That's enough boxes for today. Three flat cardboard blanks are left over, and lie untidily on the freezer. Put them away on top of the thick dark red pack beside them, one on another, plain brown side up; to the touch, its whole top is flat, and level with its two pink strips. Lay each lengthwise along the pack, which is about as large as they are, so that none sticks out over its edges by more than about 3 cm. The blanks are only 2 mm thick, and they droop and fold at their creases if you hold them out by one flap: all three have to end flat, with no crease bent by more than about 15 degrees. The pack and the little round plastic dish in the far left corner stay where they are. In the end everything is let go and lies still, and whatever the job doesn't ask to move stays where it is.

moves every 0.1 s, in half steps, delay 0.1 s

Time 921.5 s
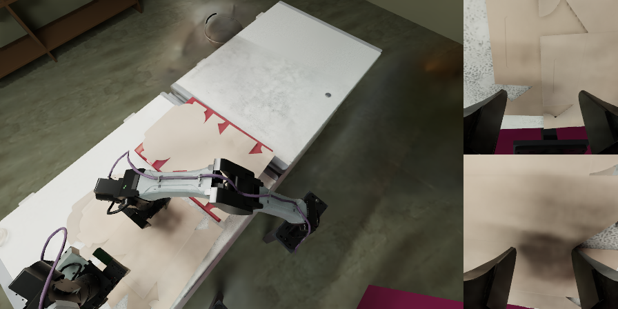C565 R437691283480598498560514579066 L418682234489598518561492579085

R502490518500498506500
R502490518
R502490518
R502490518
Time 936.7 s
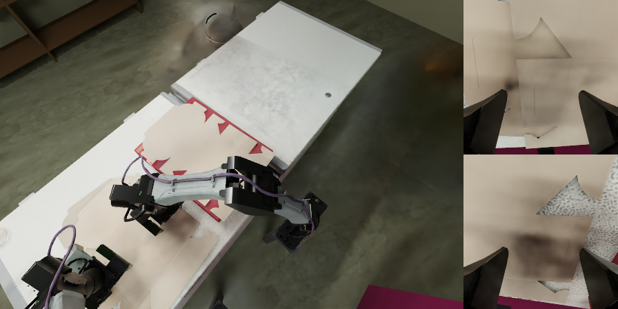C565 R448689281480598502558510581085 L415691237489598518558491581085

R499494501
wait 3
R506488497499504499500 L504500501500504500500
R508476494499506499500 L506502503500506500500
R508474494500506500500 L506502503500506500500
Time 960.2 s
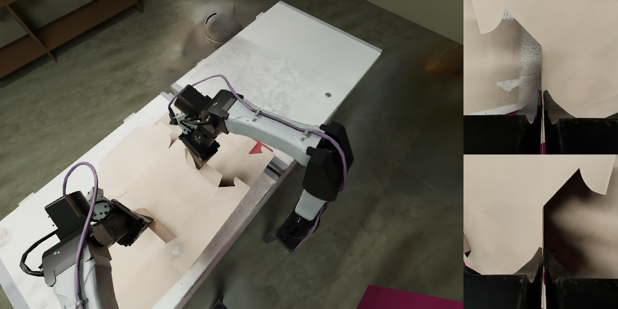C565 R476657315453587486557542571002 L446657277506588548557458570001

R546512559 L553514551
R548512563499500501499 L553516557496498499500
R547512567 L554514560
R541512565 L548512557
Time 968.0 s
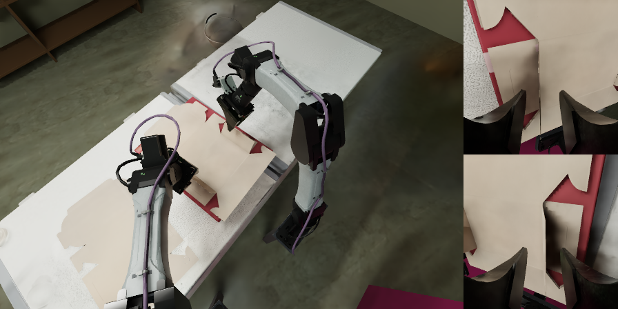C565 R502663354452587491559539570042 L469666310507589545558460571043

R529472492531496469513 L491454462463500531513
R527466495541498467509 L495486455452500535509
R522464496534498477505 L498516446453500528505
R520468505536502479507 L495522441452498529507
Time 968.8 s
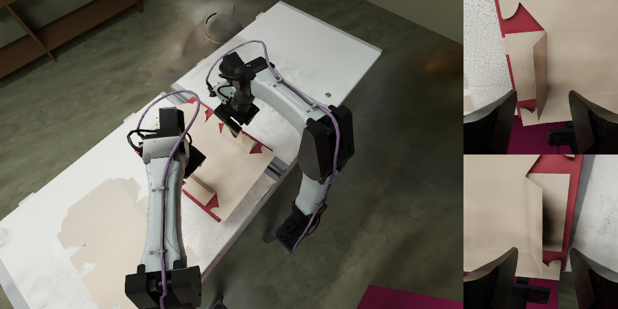C565 R507663349479597510562505579062 L469661309484596522566494575062

R501476523524506498500 L487506461475494515500
R501474523520506502500 L487500464482494511500
R501472517517504502500 L487496472488494510500
R498472514516502504500 L489496476489494509500
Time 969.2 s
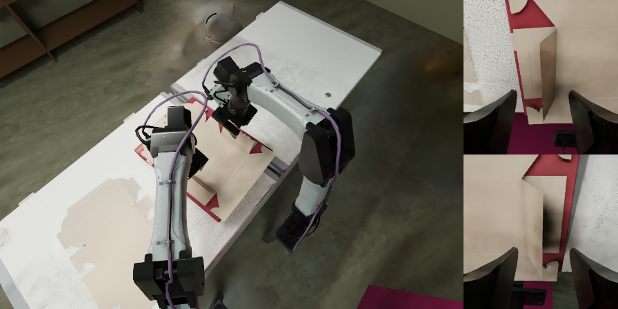C565 R507664350482597515562499578062 L469662307481597516565501576062

R499472513514502505500 L491498478490496507500
R499476510512502505500 L492498482492496506500
R499484507507502504500 L497500486494498503500
R497496503 L498500493
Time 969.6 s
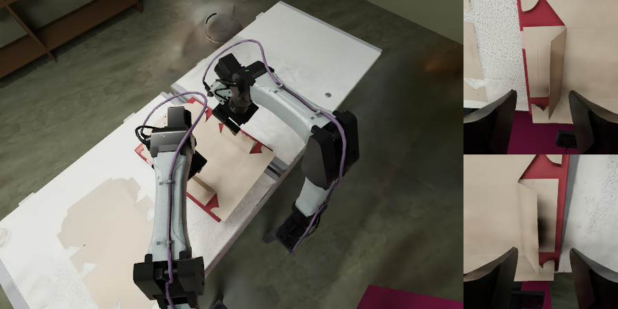C565 R507660351481596521563496578062 L468662305478597512564505577062

hold
hold
hold
hold
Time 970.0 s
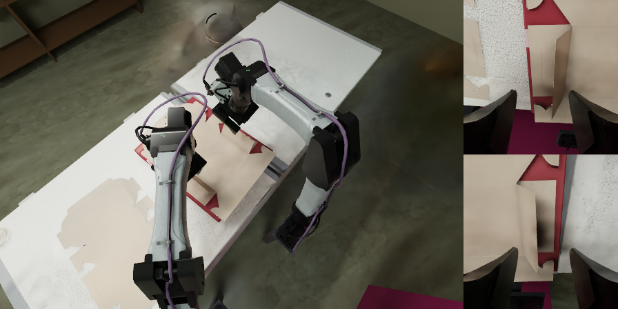C565 R507660352480596522563495577062 L468661304477597511564506577062

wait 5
R500512506 L499508499
R500520511 L494518495
R500528511 L494528495
R502534510 L494528495
R505540513 L491516498508500500500
R508542518 L487512496510500501500
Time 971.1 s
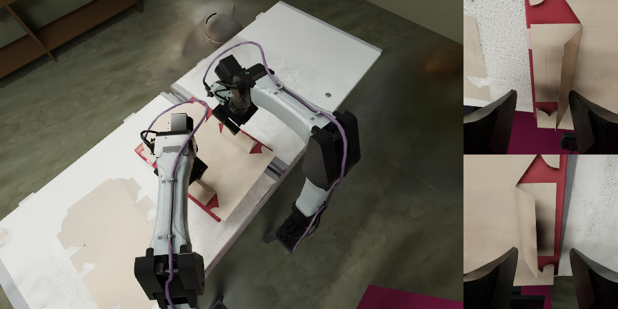C565 R507664352480596522564495577062 L468671302478597505564510576062

R512538525 L481502491513500501500
R514534529 L478488488516500501500
R515536528 L474486487516502501500
R514538526 L473490488516502501500
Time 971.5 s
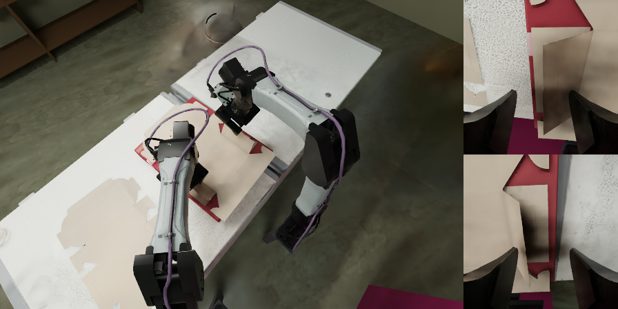C565 R510667355481595523565495576062 L467674300478597506563510577062

R509532517499494499500 L477490493513502501500
R505532513499494499500 L483494495511504500500
R502532510497494500500 L487494499511504500500
R502534510497494500500 L487494496511504500500
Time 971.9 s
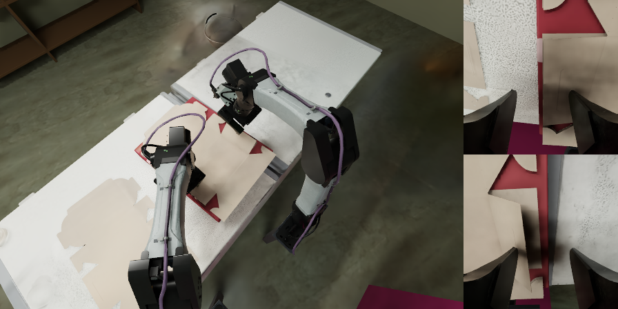C565 R511671357482595523565494576062 L465677299477597506563510577062

R503532508497494500500 L487490496511502500500
R502532507497494500500 L487492496510502501500
R502530507497494500500 L487496496508502500500
R500526506497494500500 L487496493506502500500
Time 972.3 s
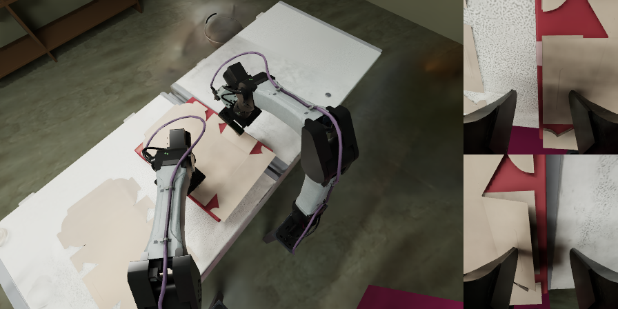C565 R511673357482595524565494576062 L465678299477597508563508577062

R500524506496496499500 L487498493
R502524504494496500500 L488500492
R502522504494496500500 L487500491
R502518504497496500500 L488500492
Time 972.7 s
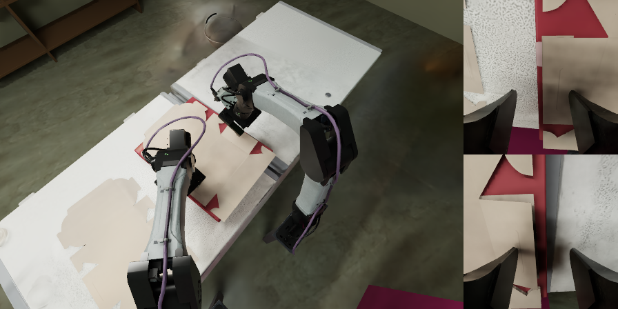C565 R512675358482595523565494576062 L465678299477597508563508577062

R501518501497494500500 L488498492
R500516500494494500500 L488496492
R500514500494494500500 L488496492
R500512500496496502500 L487496491
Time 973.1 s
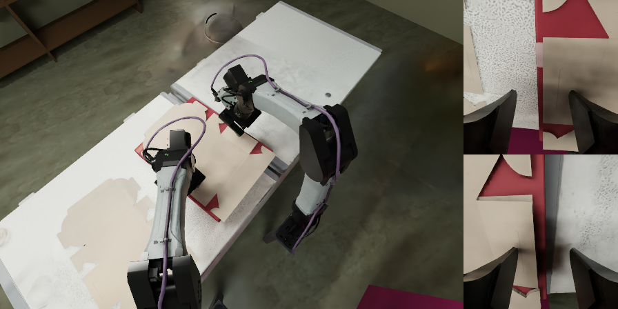C565 R512676358482596523564494576062 L465679299477597509564508577062

R500510500 L487496493
R499506501 L488496495
R497504500 L493496496
R499504499 L497496497
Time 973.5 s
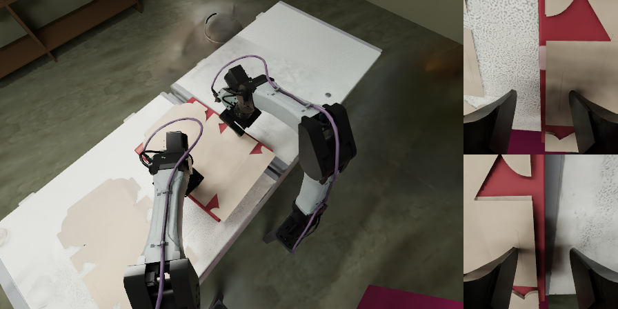C565 R512677358481596522563495577062 L464679298478597511564506577062

L499496499
L499496499
L500498497
L500496497
L499496499
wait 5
R500484500 L500484497
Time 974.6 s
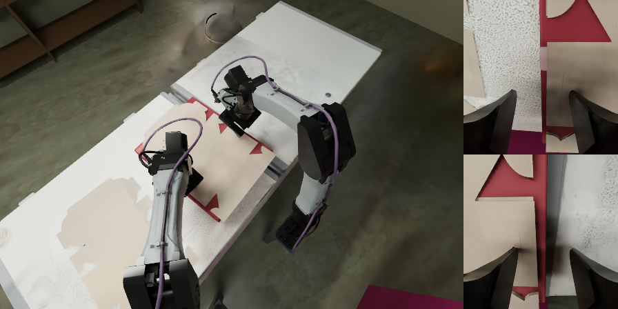C565 R512677358481596521563496577062 L464678298478597511564506577062

R500470500 L501470499
R500440500 L501440499
R499410501 L503412506
R487416485 L491422495
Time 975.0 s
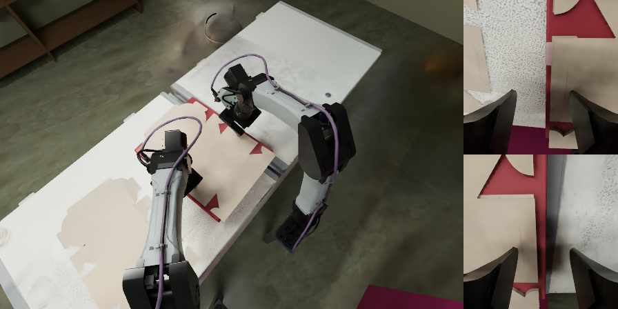C565 R511672359480596522563495577062 L463672298476597511564507577062

R479438461 L482450475
R466460431 L468476452497502494500
R454458417 L462482446498502493500
R451454420 L464484448501504493500
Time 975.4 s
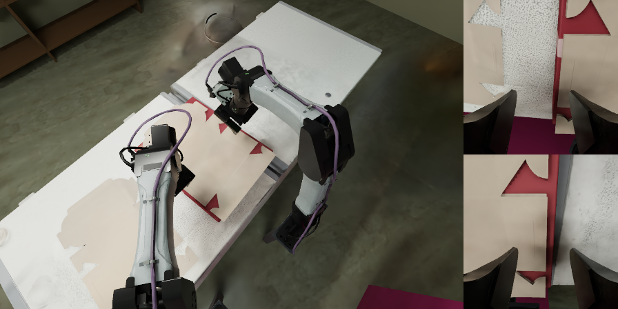C565 R505668353479596519561497579062 L456665293475596510562508578062

R457458423501510501500 L467488456504508493505
R461468427501514501500 L469494460505510491505
R464476427500514500500 L469498469508510488500
R463482425501514499507 L468502473509510487500
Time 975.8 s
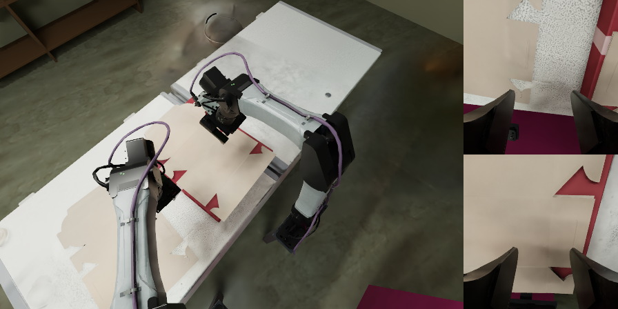C565 R495665342477596519561499579062 L448663281475597506562511577066

R461482424503514500507 L468502476512512487500
R463482428503514500500 L471504479514512488500
R462482429503516503500 L469504480514512488505
R459480432504516504500 L467504480515514489505
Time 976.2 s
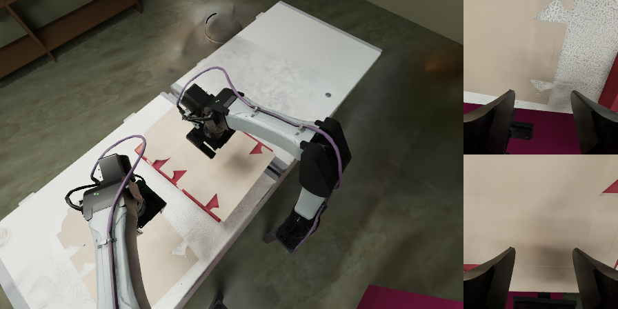C565 R486666330477596517562501579068 L440664272478597506563509577068

R459482435504516504500 L467504483515514489500
R456484435504516504505 L465504482515514489500
R453484438504516504505 L464504483515514489500
R451486441507516504500 L465504482515512489500
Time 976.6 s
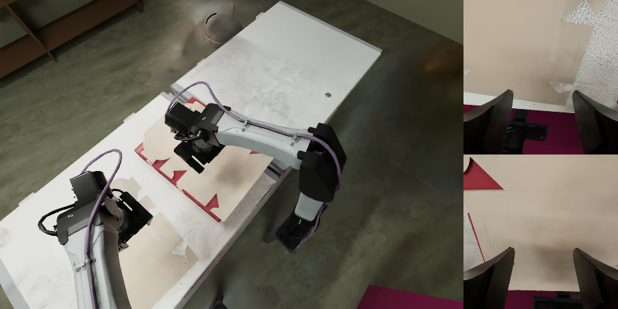C565 R479666318477596517564502577073 L432664264480598507565507576070

R445486444507514504500 L464506480515514489506
R440490445506514505500 L464506480517514491506
R440492447504514504500 L464504483517514491500
R441492446504516504505 L463504485515514492500
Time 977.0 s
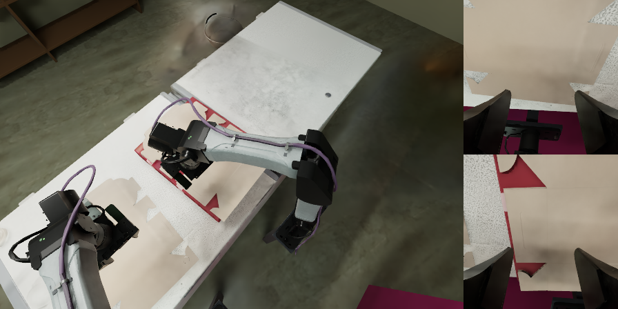C565 R469666305475595517565504576074 L423665254484598508566505575076

R440492445504516504505 L460504485517514494500
R444492443506514503500 L460506485517514494500
R445494442506514503500 L458508483518514492505
R448494441504514501500 L457510482517514491505
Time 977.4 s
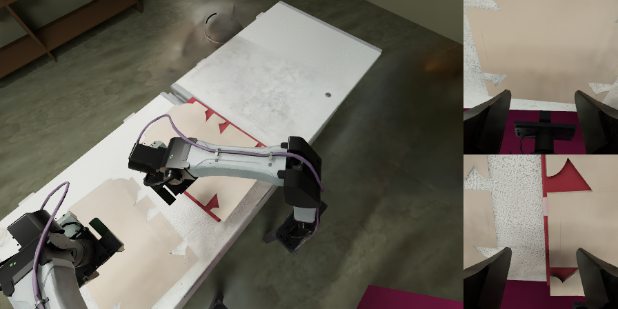C565 R460666296473595517566506575077 L416665247485598509567503574077

R451494444504514501500 L457510485515514492500
R451496441504514501506 L456514486515514492500
R451498441506514500506 L451520488515514492500
R454500441506514500500 L449524491517514491500
